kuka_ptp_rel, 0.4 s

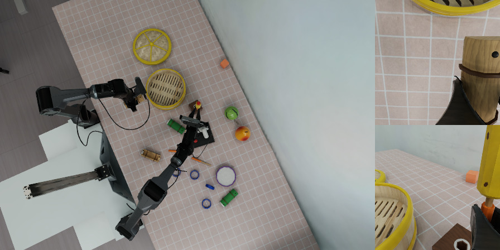R joints 28 141 -101 -39 -33 31, 545 90 115, 64 75 -14, 76 -65 0, 9. L joints -9 85 -62 0 69 -9, 266 256 129, 2 -1 -100, 1 -100 1, 38. Camera 407 -88 1199, 5 11 -99, 91 -42 0

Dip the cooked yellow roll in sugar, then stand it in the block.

R: PTP_REL {A1 1.64, A2 1.98, A3 -3.41, A4 1.31, A5 2.35, A6 -0.52}
R: GRIP(0.0)
L: GRIP(31.3)
